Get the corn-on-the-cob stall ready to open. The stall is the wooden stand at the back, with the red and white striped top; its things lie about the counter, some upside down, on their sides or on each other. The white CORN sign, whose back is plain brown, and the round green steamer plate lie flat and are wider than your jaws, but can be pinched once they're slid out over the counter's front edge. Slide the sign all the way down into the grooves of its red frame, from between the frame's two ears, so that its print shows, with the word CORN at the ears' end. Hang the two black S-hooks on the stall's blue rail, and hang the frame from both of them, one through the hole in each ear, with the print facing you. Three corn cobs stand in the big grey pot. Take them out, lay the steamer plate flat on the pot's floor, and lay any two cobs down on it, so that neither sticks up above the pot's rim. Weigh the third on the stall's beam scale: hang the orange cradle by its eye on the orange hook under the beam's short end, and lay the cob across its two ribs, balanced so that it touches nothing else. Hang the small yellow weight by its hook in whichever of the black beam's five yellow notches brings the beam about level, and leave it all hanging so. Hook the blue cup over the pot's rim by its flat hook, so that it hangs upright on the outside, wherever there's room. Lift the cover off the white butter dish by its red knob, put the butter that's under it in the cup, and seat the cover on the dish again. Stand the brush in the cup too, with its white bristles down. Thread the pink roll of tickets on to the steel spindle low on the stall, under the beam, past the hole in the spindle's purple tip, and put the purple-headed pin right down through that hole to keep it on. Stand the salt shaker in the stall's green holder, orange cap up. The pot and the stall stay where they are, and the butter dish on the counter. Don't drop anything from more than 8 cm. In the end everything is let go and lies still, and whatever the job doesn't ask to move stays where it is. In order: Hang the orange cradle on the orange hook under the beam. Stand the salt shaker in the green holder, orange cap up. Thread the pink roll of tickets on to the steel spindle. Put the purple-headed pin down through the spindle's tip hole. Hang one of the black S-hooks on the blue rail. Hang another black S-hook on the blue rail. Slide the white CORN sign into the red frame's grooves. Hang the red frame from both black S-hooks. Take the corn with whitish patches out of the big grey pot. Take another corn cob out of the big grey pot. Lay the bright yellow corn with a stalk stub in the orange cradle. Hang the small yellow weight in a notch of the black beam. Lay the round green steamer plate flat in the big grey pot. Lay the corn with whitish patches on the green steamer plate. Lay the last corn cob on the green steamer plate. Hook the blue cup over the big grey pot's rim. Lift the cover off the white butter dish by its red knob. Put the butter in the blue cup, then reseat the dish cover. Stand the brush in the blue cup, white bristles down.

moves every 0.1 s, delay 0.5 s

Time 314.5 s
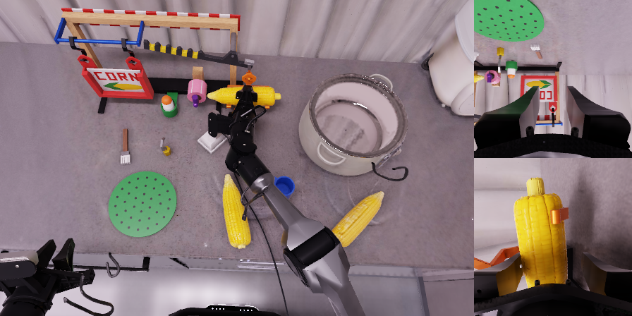C565 R511677377507539592495592461072 L421651275494555583400498494028

R498496500
R498496500
R498497500
R498497500
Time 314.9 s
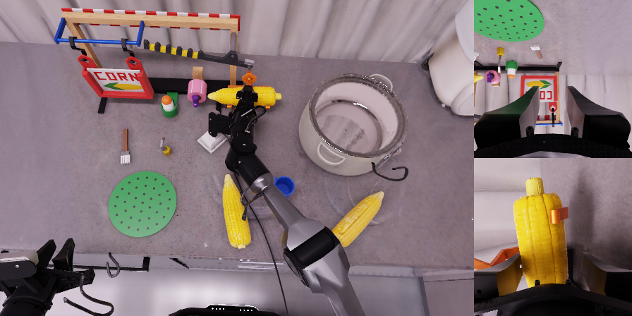C565 R511677377508539592495592461072 L421651275494555583400498494028

R499498500
hold
hold
hold
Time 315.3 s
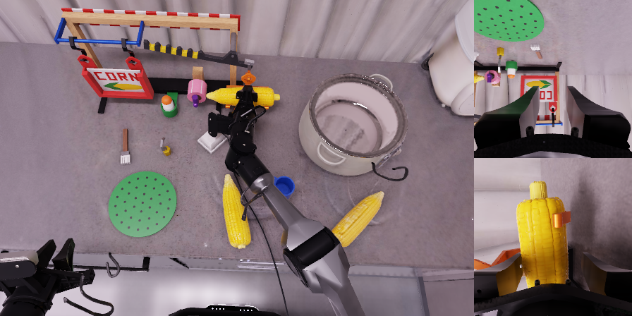C565 R511677377507539592496592461072 L421651275494555583400498494028

R500498493 L506502515500502500518
R500496485 L511503531501505500518
R501495479 L520502549503507501510
R500495477499500501500 L526501558505508502500
R501495472499501500500 L532499561507508501500
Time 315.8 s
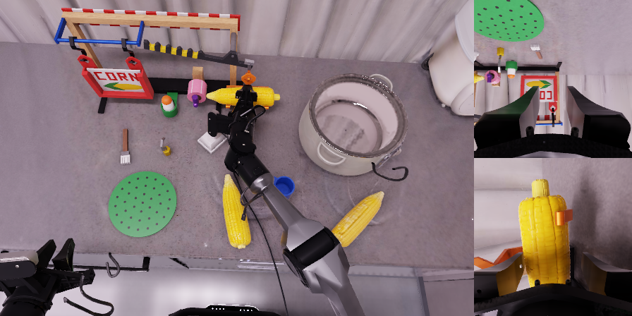C565 R511677377507539592496592462072 L421651275494555583400498494028

R503496468 L534498562508508501500
R508497470498503501500 L534496562509509500500
R512497475497504502500 L533495562510509500500
R527493472492507508500 L530492563511510501500
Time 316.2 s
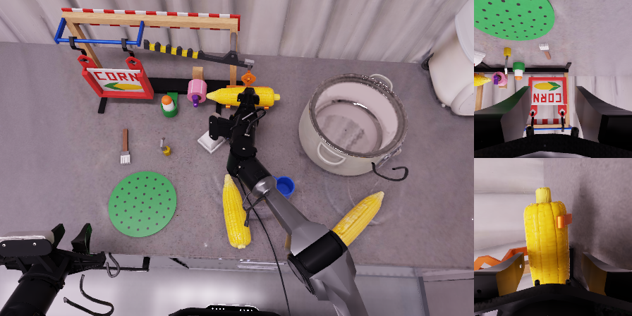C565 R512674372508538592496592462072 L427653286499556583400498500046

R543491467488510514500 L528491563511510501500
R552491457485512520500 L524495560509512502500
R555493452483512523500 L520499556507512501500
R551499446483511524500 L515503545504511501500
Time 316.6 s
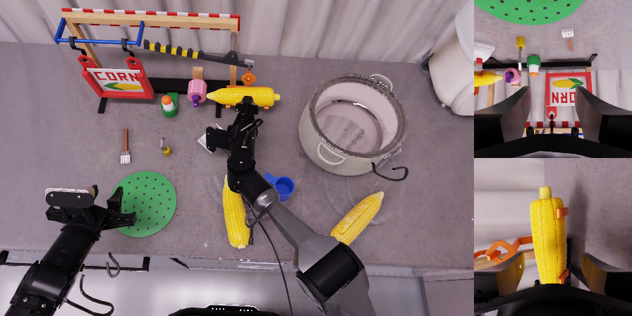C565 R510669361505539592495592461072 L439657309507552585401497510047

R544504443483510525500 L511504536502510499500
R540510442484510525500 L507501524501508499500
R538513442485510526500 L503498517501506500500
R542515448487512525500 L497489509
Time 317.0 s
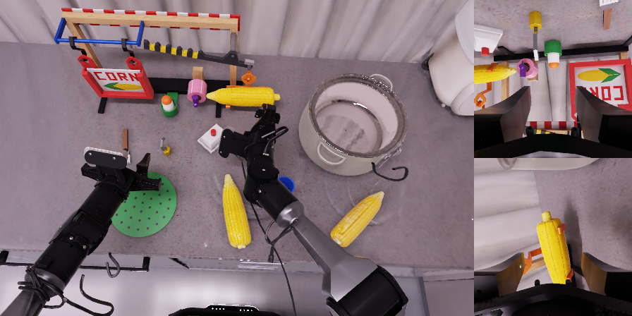C565 R522661349507548587477586454072 L450660328517547587403495522047

R546515455489514524500 L491481504504497500500
R551515464491517521500 L487477501505495500500
R554514471492519519500 L486475500505494500500
R554515471493520519500 L485475500505494500500
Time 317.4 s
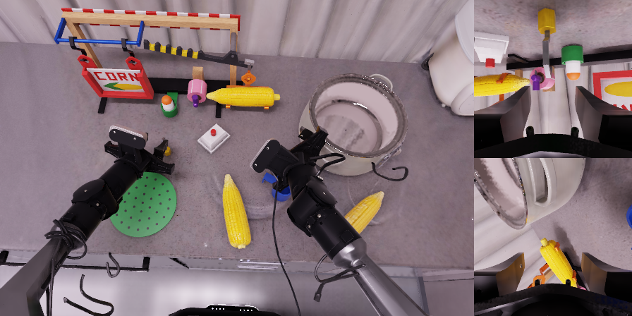C565 R538655328502560580448569450072 L457669340530548582407497536047

R553517468493521519500 L486475500505493500500
R548519462494521521500 L487477500505494501500
R543519459496522523500 L490482500503496501500
R532518456499521525500 L493491500502497501500
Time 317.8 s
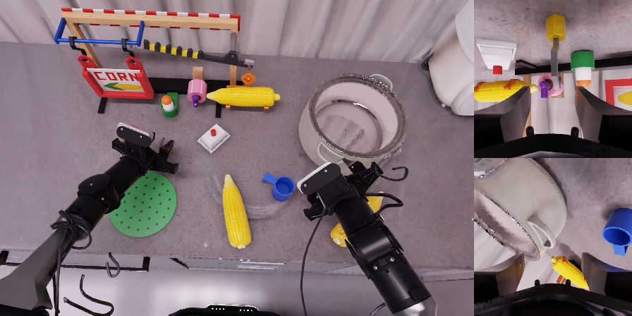C565 R557652310501565576424550458072 L459671341534549580409498540047

R524515456502520525500 L496497500
R513515462505518523500
R505514468506516523500
R499514481506512520500 L501502499
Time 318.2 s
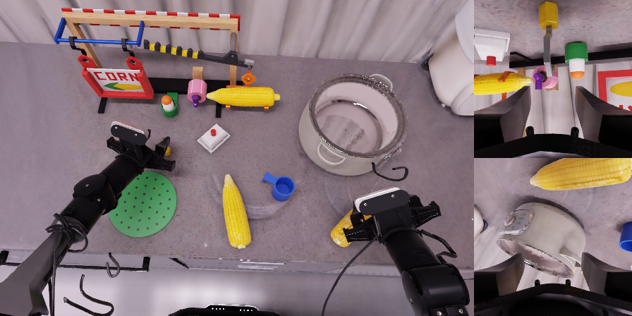C565 R576650294508566575408534479072 L457667342531547583407497537047

R496514491505509518500 L501502499
R496513504502505514500
R498512512500503512500
R499511517498501511500
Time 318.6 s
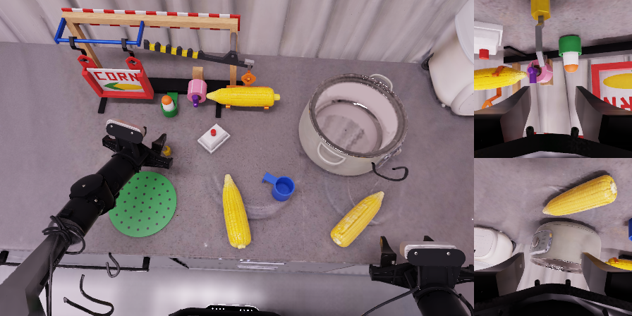C565 R585650271514559580401515506072 L455665342529546584406496534047

R500510519498501510500
R500510519498501510500
R500510519497501510500
R501510518497501509500
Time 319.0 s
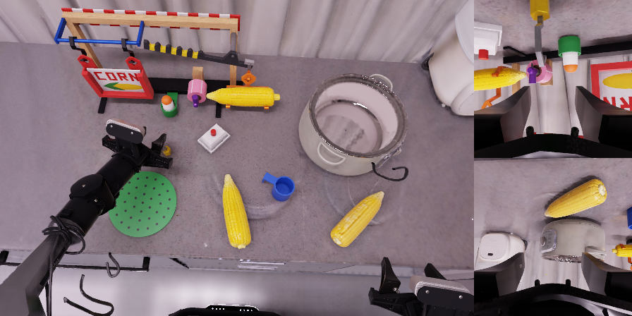C565 R583651264515554583401508513072 L455665342529546584406496534047

R500509515497501508500
R500507510498500506500
R500505505498500503500
R500504502
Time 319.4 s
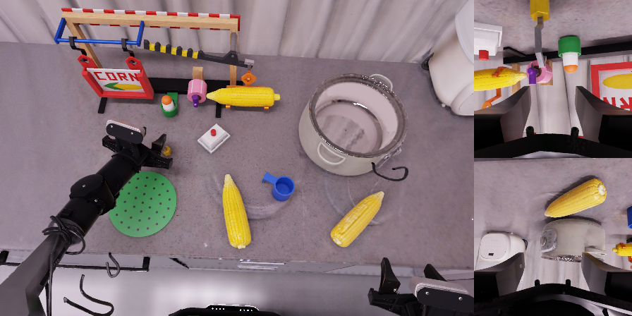C565 R583651265515554583401507514072 L455665342529546584406496534047

R500503500
R501502500
hold
hold
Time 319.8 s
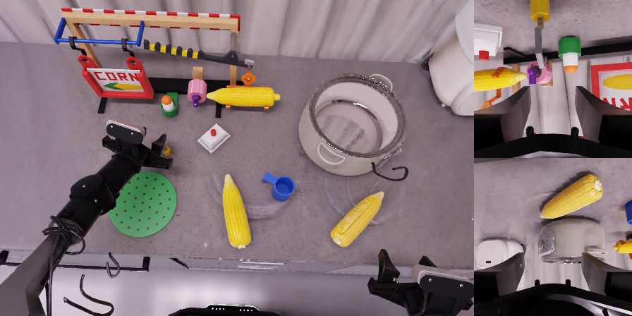C565 R583653268512556582401499515072 L455665342529546584406496534047

hold
hold
hold
L502509488499502499500
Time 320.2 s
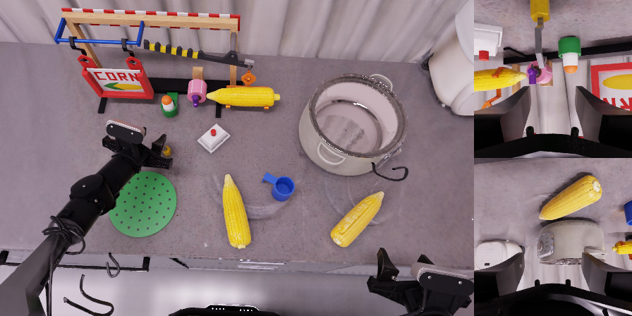C565 R583653269511556582401499514072 L455665342529546584406496534047

L504519477498504498500
L505519477498505498500
L510519497500505497500
L514519516503505496500
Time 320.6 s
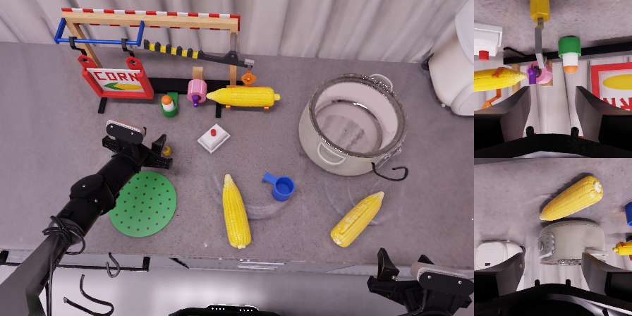C565 R583653269512557582401499515072 L455665342529546584406496534047

L515516519503505497500
L512516519503503497500
L510513519503502497500
L509513516504502498500
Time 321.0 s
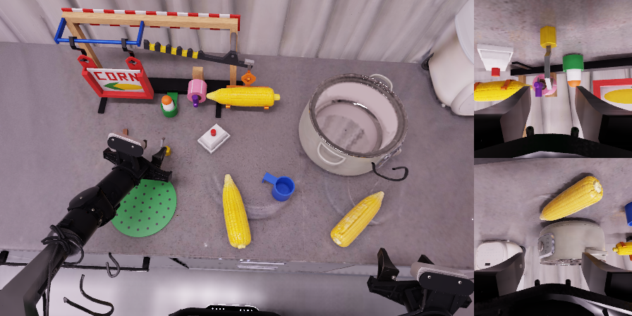C565 R583653269512557582401499515072 L455672335530549582407497536047

L508511513504502498500
L509508510504502498500
L509505508505503497500
L510502508505503497500
